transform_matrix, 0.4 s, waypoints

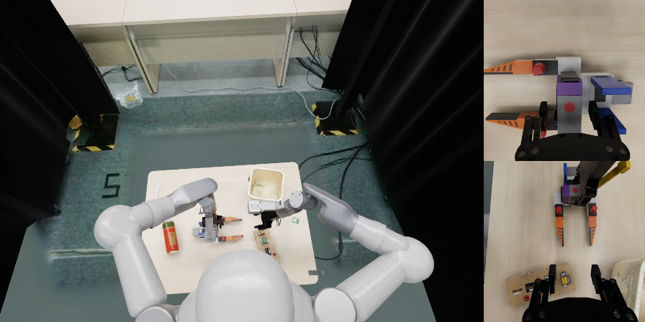R 337 -71 222, 0 60 -80, 100 0 0, 45. L 359 122 83, -26 -1 -97, -3 100 0, 53. Camera 48 -8 1299, 46 -1 -89, -6 -100 -2
right matrix: -0.002 1.000 -0.001 0.337 0.802 0.002 0.597 -0.071 0.597 0.000 -0.802 0.222; gripper: 0.045
left matrix: -0.966 -0.028 -0.258 0.359 -0.027 1.000 -0.006 0.122 0.258 0.001 -0.966 0.083; gripper: 0.053

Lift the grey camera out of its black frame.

right gripper: 0.046
left matrix: -0.965 -0.028 -0.261 0.353 -0.028 1.000 -0.002 0.124 0.261 0.005 -0.965 0.067; gripper: 0.054
